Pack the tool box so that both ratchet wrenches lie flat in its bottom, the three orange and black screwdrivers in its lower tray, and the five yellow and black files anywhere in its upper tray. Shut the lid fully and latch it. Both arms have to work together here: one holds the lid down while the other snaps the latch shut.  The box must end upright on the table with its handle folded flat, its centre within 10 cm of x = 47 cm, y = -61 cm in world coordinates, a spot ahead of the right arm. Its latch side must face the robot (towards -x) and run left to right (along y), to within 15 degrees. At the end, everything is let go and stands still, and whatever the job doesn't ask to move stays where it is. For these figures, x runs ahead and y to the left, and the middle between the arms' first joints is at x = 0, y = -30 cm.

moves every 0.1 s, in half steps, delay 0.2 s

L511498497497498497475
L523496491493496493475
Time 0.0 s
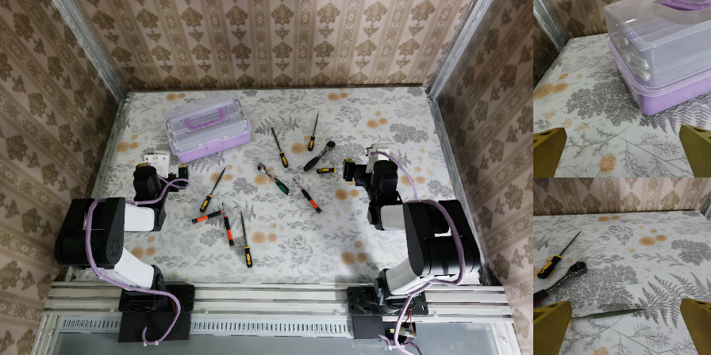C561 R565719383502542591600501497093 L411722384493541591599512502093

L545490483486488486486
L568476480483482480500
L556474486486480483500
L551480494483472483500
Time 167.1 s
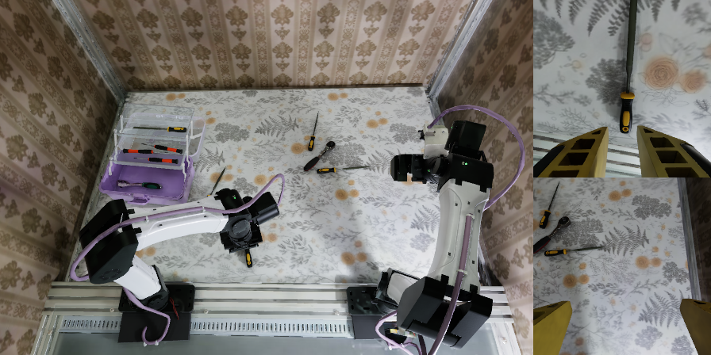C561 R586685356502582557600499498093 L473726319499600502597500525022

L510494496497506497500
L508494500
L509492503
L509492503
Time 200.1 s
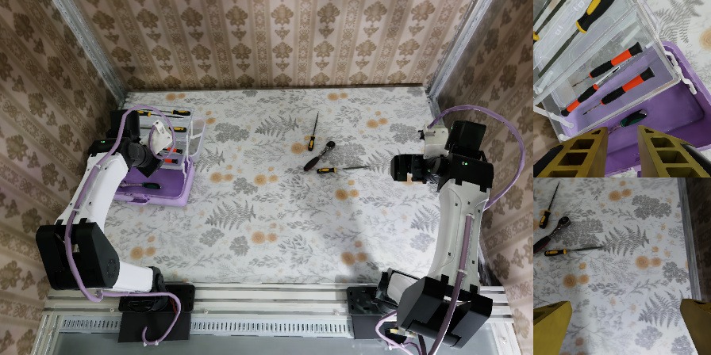C561 R586685356502582557600499498093 L409701377496587549575535444023

L548500460515472465500
L549502462517468463500
L555514450514466460500
L553512452514466460500
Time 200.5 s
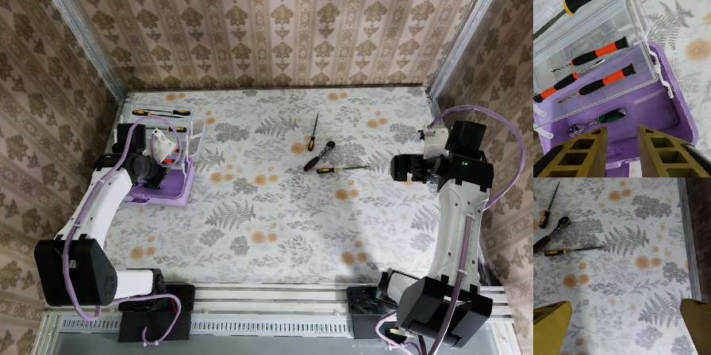C561 R586685356502582557600499498093 L413705370498587550586526457023

L545502466515468465500
L537498474514472469500
L532494481513476473500
L527492484514480477500
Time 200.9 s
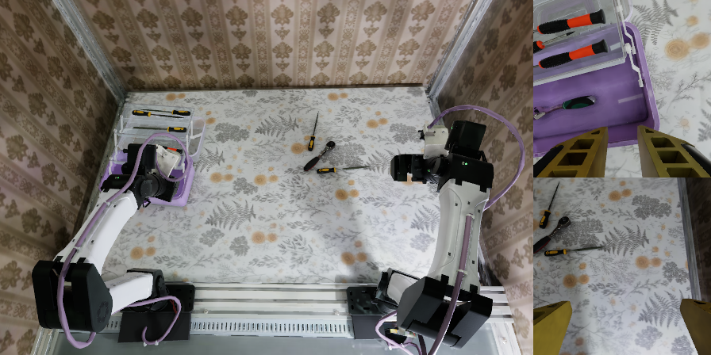C561 R586685356502582557600499498093 L419711361503586550595514471023

L525492486513484482500
L521490490513488484500
L520488494511490486500
L517488494513490487500
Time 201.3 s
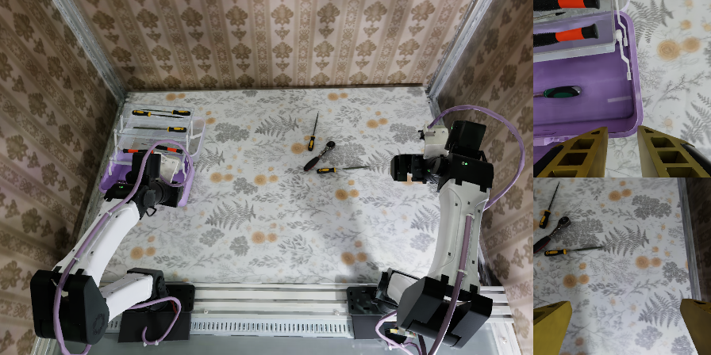C561 R586685356502582557600499498093 L422713358505586551598506480023

L517490491513492487500
L517490491513492487500
L516486496513494490500
L513484501511496491500
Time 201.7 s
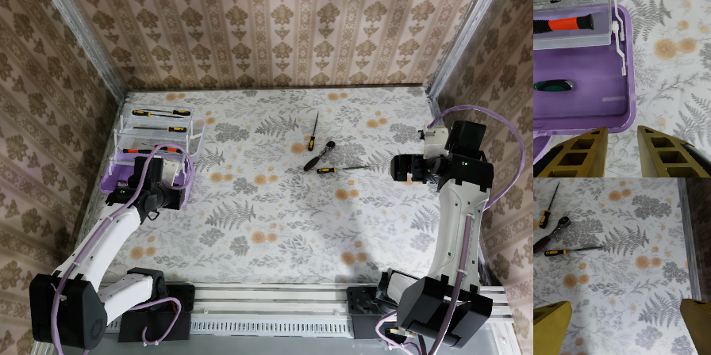C561 R586685356502582557600499498093 L423715356506586551599502485023

L511482503511498494500
L510482504511498494500
L510482504513500496500
L510482504513500496500
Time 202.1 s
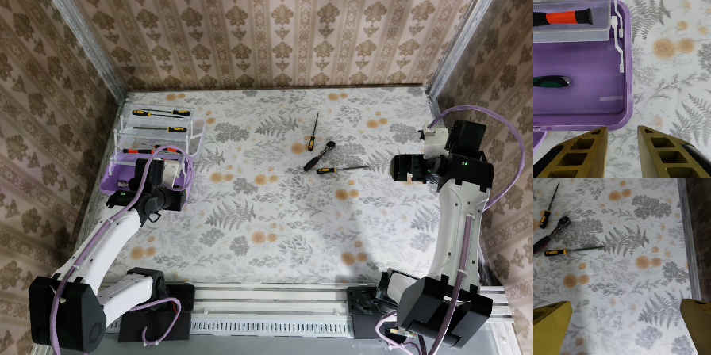C561 R586685356502582557600499498093 L424715355507585552599500487023

L510482504511500497500
L509482503511500497500
L509482503511500497500
L507482504511500497500
L507482504511500497500
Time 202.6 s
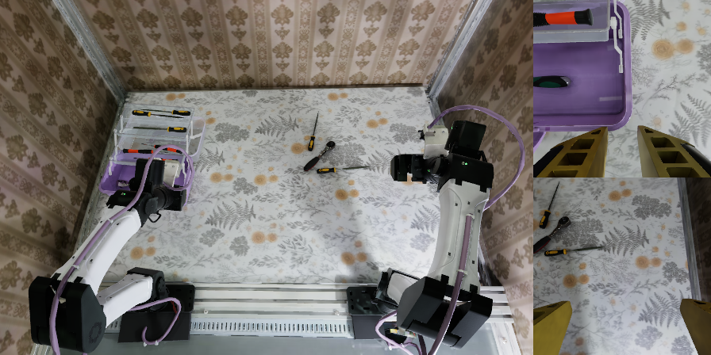C561 R586685356502582557600499498093 L424715355507585552599500487023

L507482504511500497500
L507482504511500497500
L507482504511500497500
L506486503510500496500
L504492501507500499500
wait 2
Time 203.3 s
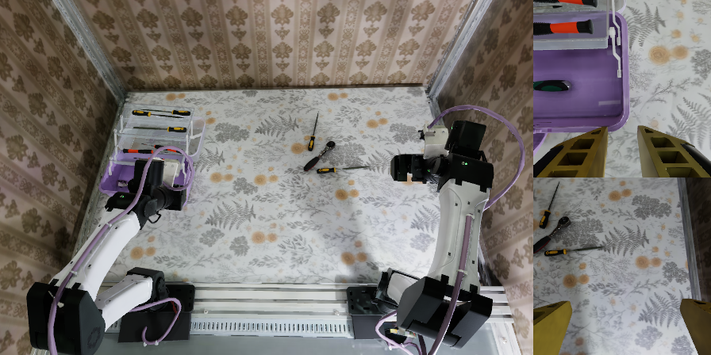C561 R586685356502582557600499498093 L425713356508583555599499487023

hold
hold
L501506504501500499513
L501514507501500499513
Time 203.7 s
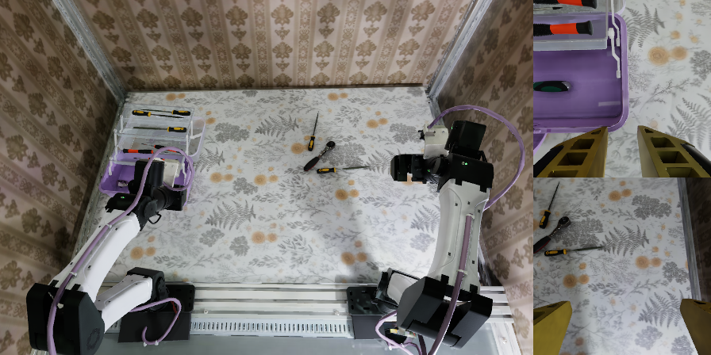C561 R586685356502582557600499498093 L425713356508583556599499487023

L503532517500500500508
L503542523
L503542523
L504536521
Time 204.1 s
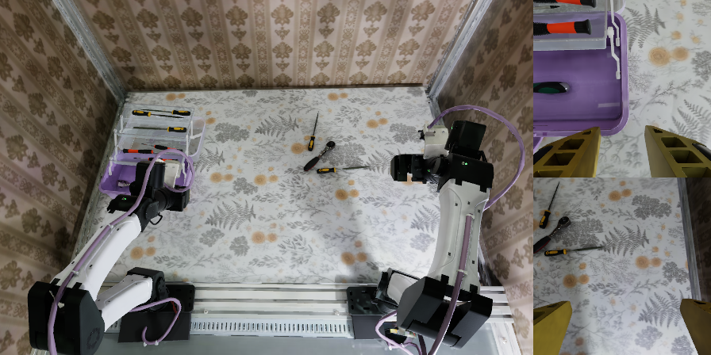C561 R586685356502582557600499498093 L425715356508582556599499487035

L503526523
L504526521
L503524517
L502524516
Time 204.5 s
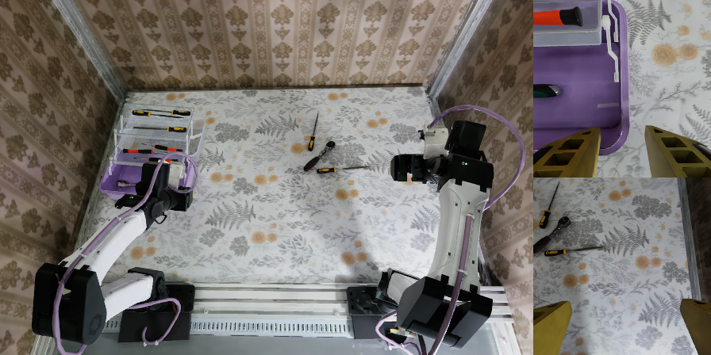C561 R586685356502582557600499498093 L426721359508583556599499487035

L501520510
L500522508
L500524506
L500528506494498500500
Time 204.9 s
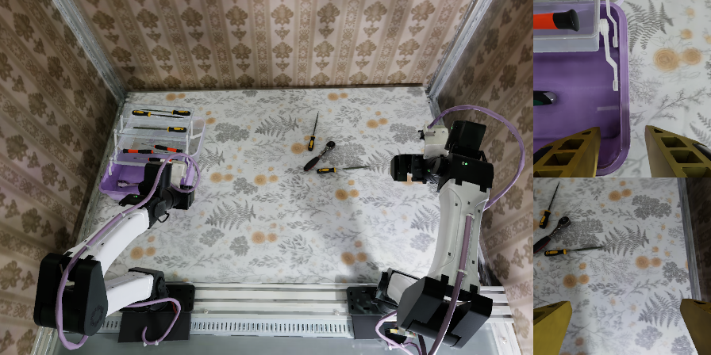C561 R586685356502582557600499498093 L426723361508582557599499487035

L500524500
L499522496494498500500
L499520493493500501500
L499520490493500501500
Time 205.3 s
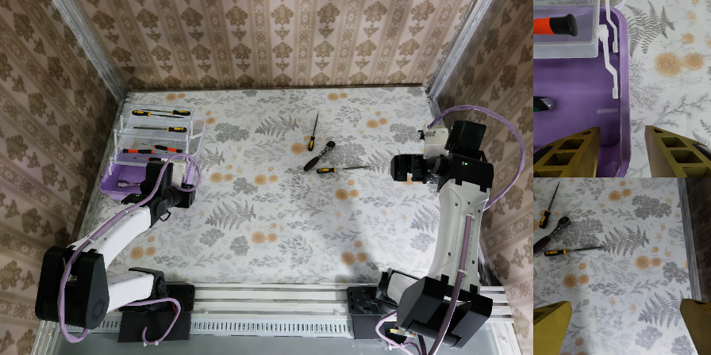C561 R586685356502582557600499498093 L426724363508581559599499488035

L499520490492500500500
L499520490490500501500
L499520490490500501500
L499520490490500501500
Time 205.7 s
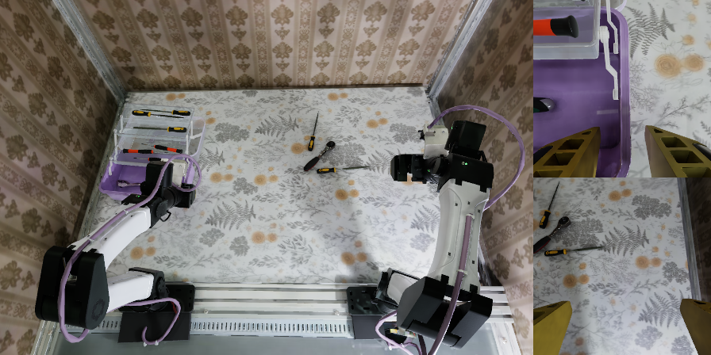C561 R586685356502582557600499498093 L426724363508580559599499488035

L499520490490500501500
L499520490490500501500
L499520490490500501500
L497518489490500501500
L497516486490500501500
L498514484490500501500
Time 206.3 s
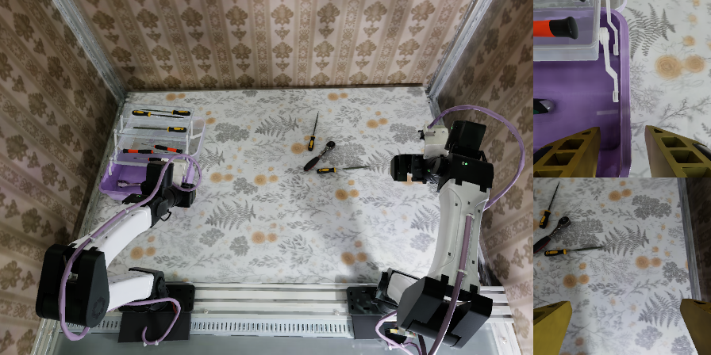C561 R586685356502582557600499498093 L427724364508580559599499488035

L498516484490500501500
L498516484490500501500
L498516484490500501500
L498514484490500501500
L498516484490500501500
L498514484492500500500
L498514484492500500500
L498514484492500500500
L498514484492500500500
L498514484492500500500
L498514484492500500500
L497514486492500500464
L499512487492500500464
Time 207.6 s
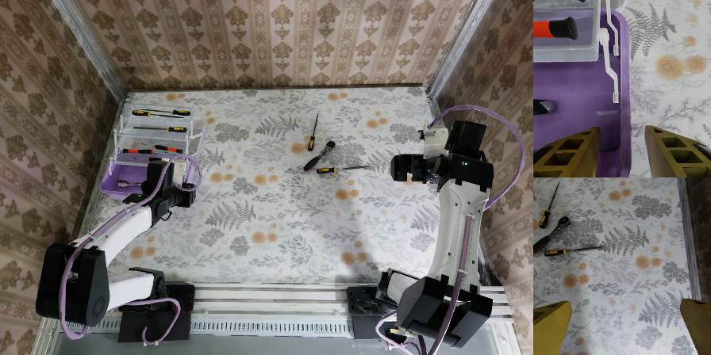C561 R586685356502582557600499498093 L427725364508580560599499488035

L500512486492502500485
L497514486492500500489
L497514486492500500489
L497514486492500500489
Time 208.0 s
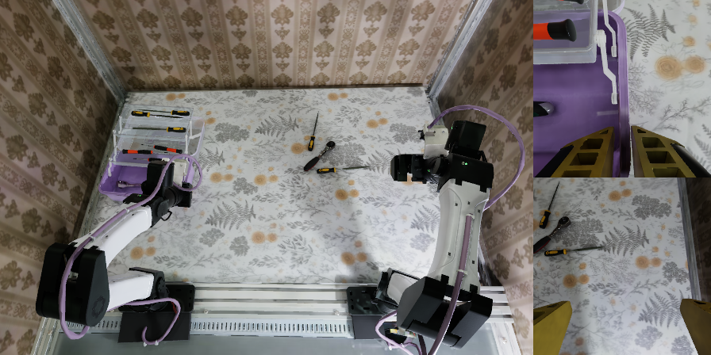C561 R586685356502582557600499498093 L427724364508580560599499488012

L497514486492500500490
L496512487492500500490
L496514487492500500490
L496514487492500500490
L496512487492500500490
L496514487492500500490
L497514486492500500490
L497514486492500500490
L496510487492500500490
L497508489492500500490
L499504490492500500490
L501498493492498500490
L514492494492498500490
L525488494493498501490
L545484494
L558482495499496499490
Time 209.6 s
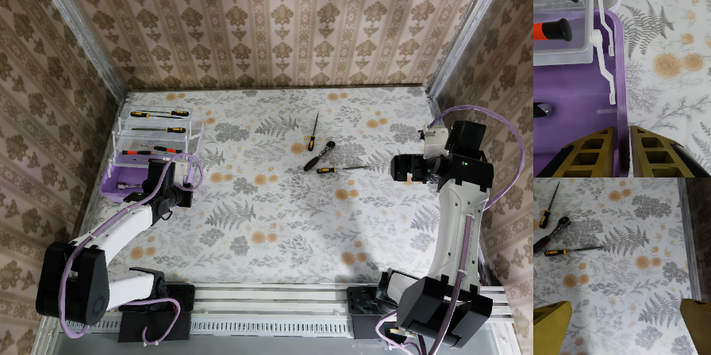C561 R586685356502582557600499498093 L428724364508581558599499488011

L579482494
L592482495
L602482497501500493491
L605482497503500491491
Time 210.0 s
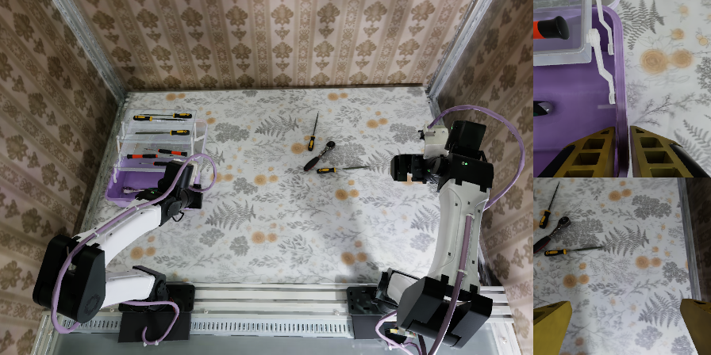C561 R586685356502582557600499498093 L435725361503583556600502491010

L500500500500500500491
L500500500
L486502500
L492502500
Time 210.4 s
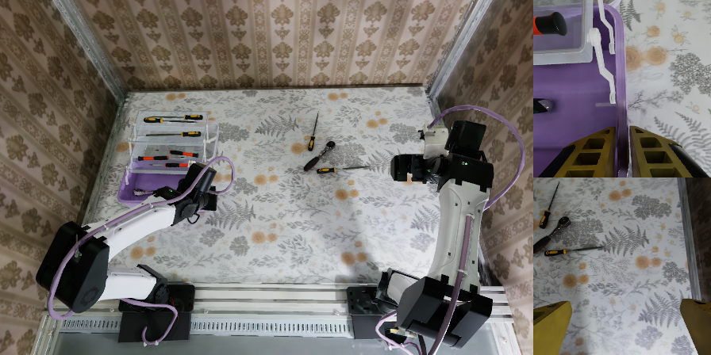C561 R586685356502582557600499498093 L443725360501584555600503493009

L492502500
L492502500
L492500500
L492498500
L492492500
L494486500
L500480500
L507474501
L518470498
L527466498
L544466498
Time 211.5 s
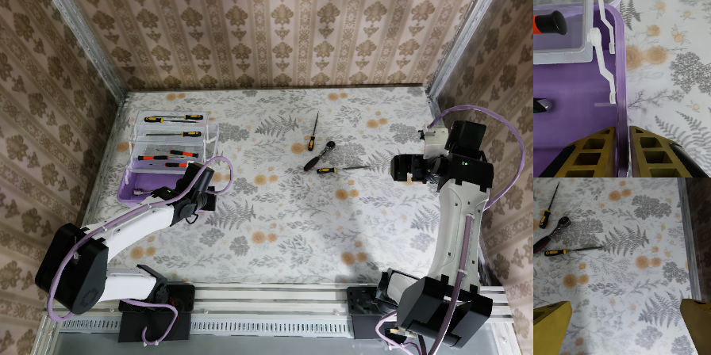C561 R586685356502582557600499498093 L443725359502584554600503492009

L555466504504502499492
L562468508506502500492
L567468512507502499492
L569468512508504497492
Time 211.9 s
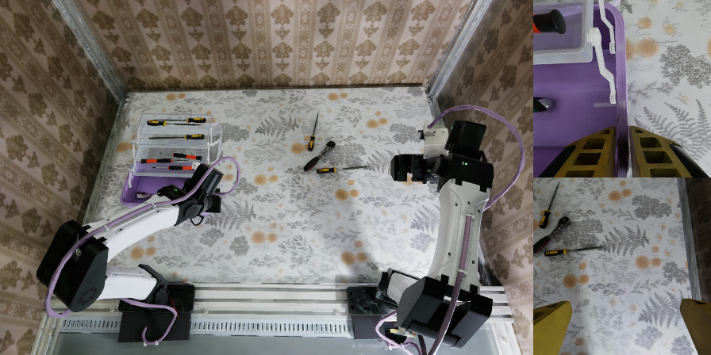C561 R586685356502582557600499498093 L447724357500586552600504494009

L569468512510504496492
L571468514511504497492
L574468514511504497492
L575468515510506496492
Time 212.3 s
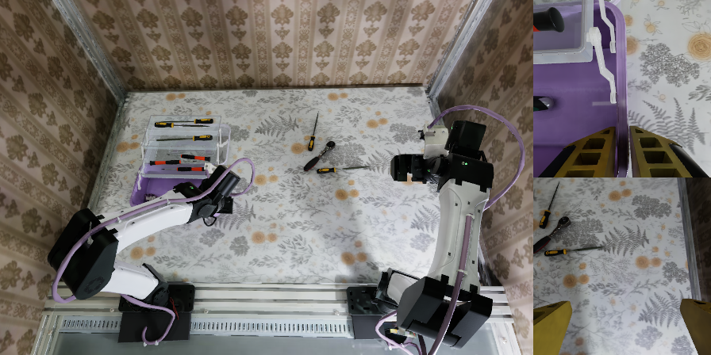C561 R586685356502582557600499498093 L455724355498586551600505495009

L575468515511506494492
L575468515511506494492
L578466515511504494492
L579466514511506494492
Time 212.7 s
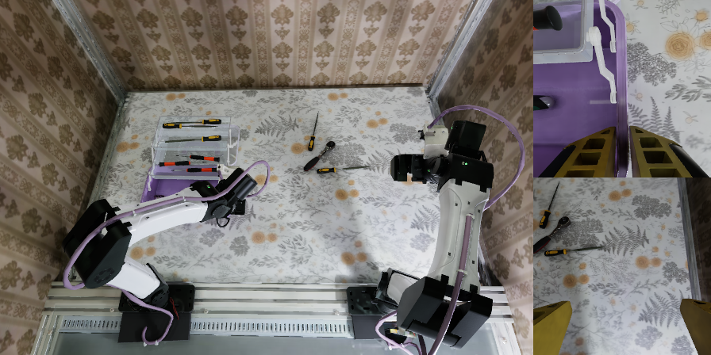C561 R586685356502582557600499498093 L463724354497586550600505496009

L579466514511506494492
L578466515511506494492
L579466516513504493492
L581466515513504493492
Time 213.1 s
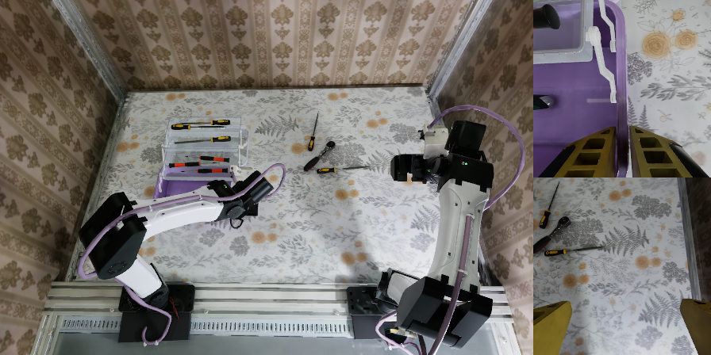C561 R586685356502582557600499498093 L472724353497586550600506496009

L579466514513504493492
L579466514513504493492
L581466515513506493492
L582466514513504493492
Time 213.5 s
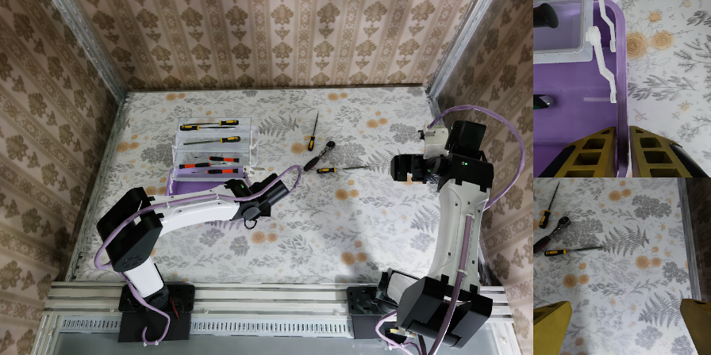C561 R586685356502582557600499498093 L480724352496586550600506497009

L582466514513504493492
L581468512513504493492
L579468511511506494492
L578472512510506493492
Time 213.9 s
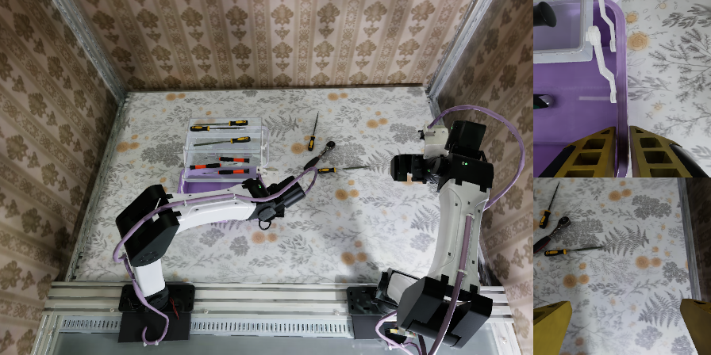C561 R586685356502582557600499498093 L489724352496586551600506498009

L576474511510506493492
L562474511510506493492
L558476510510506493492
L555478510510506493492
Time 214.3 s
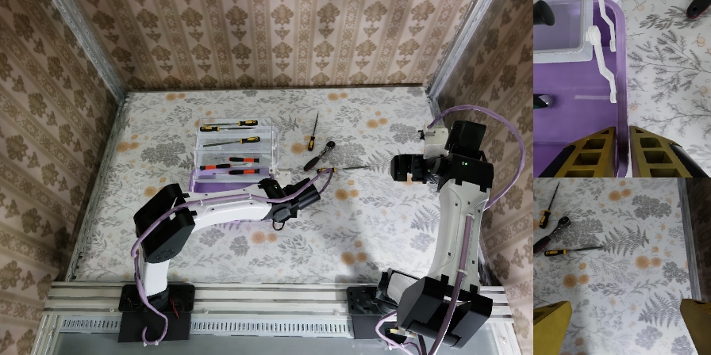C561 R586685356502582557600499498093 L497725351496586551600506498009

L557480511510506493492
L552482510508506494492
L550482510508506494492
L548484508508506494492
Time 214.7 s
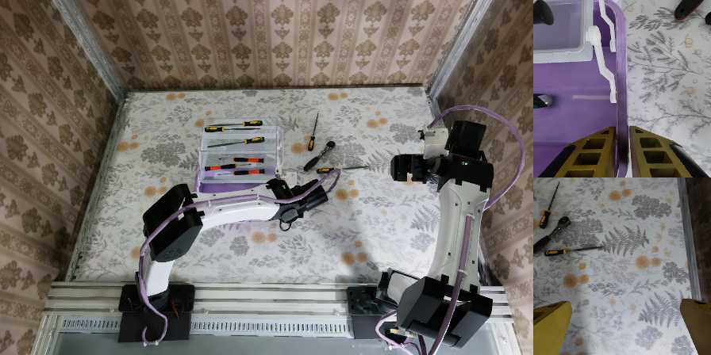C561 R586685356502582557600499498093 L501725351496586552600506499009

L548486508508508494492
L545486508508508494492
L545486508508508494492
L545488508508508494492
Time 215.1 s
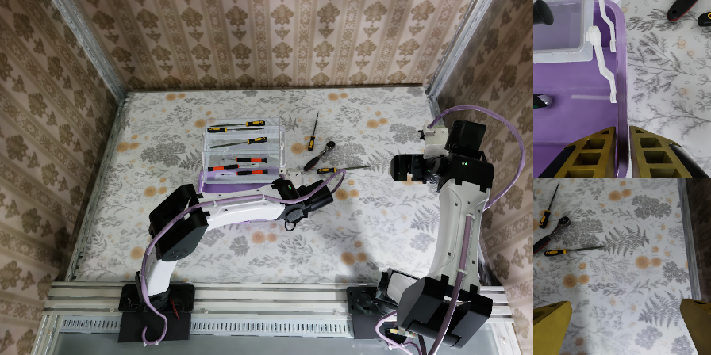C561 R586685356502582557600499498093 L503725351495585552600506500009

L542488508508508494492
L538488507508510494492
L535488507508510494492
L535488507508510494492
